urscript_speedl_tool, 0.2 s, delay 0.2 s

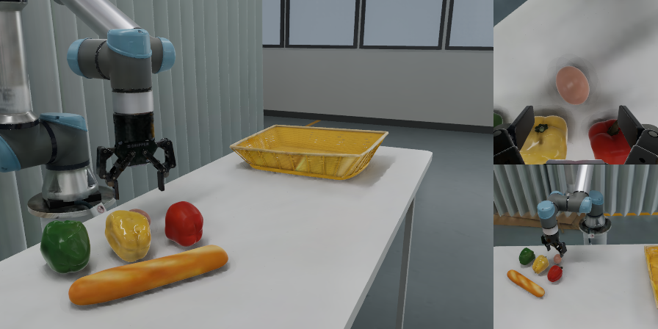R -216 313 897, 0 100 0, 86 0 51, 89. Camera 393, 0 27 96, 100 0 0

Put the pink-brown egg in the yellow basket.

speedl(in_tool([-0.002, 0.000, 0.000, 0.00, 0.00, 0.00]), a=5)
rq_move(1)
